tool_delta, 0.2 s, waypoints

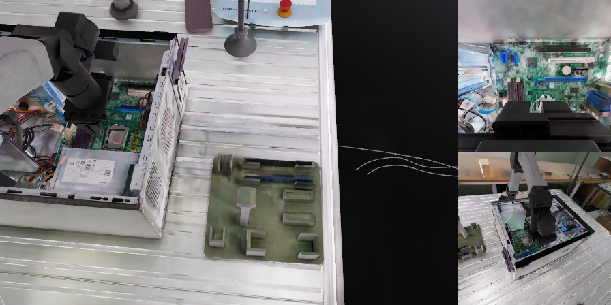R -277 628 366, 1 98 18, 99 1 -10, 0. Camera 676, -2 89 45, 100 2 0

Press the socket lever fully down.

R511498509500505499500
